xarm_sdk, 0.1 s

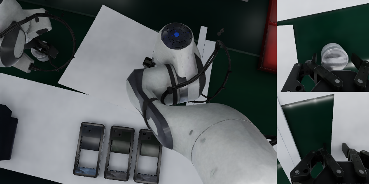R 598 -34 14, 0 0 -100, 18 98 0, 46. L 585 390 18, 0 0 -100, 19 98 0, 88. Camera 346 -15 898, 20 5 -98, 24 -97 0
right.set_servo_cartesian([598.4, -34.2, 14.0, -180.0, -0.2, 169.6])
right.set_gripper_position(438)
left.set_servo_cartesian([585.1, 390.4, 18.0, -179.9, 0.0, 169.1])
left.set_gripper_position(847)

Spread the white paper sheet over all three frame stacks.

right.set_servo_cartesian([598.2, -34.3, 13.9, -179.9, -0.3, 169.6])
right.set_gripper_position(434)
left.set_servo_cartesian([582.3, 389.6, 24.9, -179.9, -0.2, 169.0])
left.set_gripper_position(849)
